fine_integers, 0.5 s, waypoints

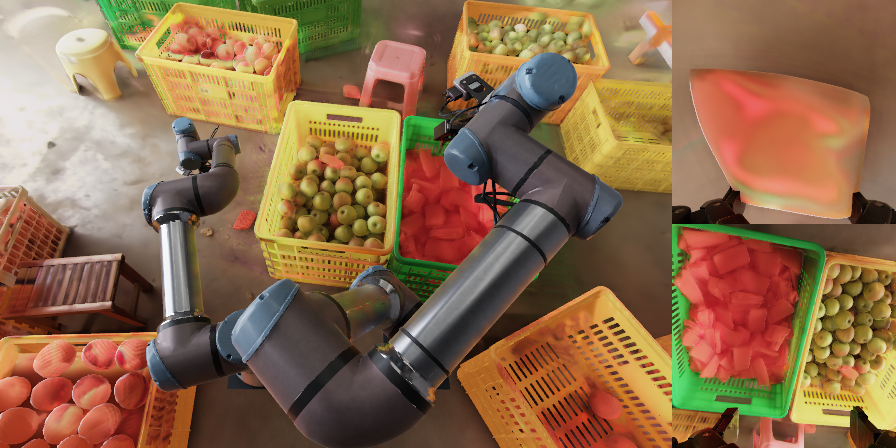R 374 -260 712, 48 2 -88, 0 100 2, 88. L 798 569 15, 0 0 -100, -93 -36 0, 79. Camera -187 24 1305, 51 -1 -86, 0 -100 2
37411,-25953,71213,1,26414,268,8759,79790,56929,1486,-25925,17724,93,7857

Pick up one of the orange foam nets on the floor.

37412,-25954,71219,1,26413,267,8760,77100,48570,19331,-25749,21033,-2098,6160
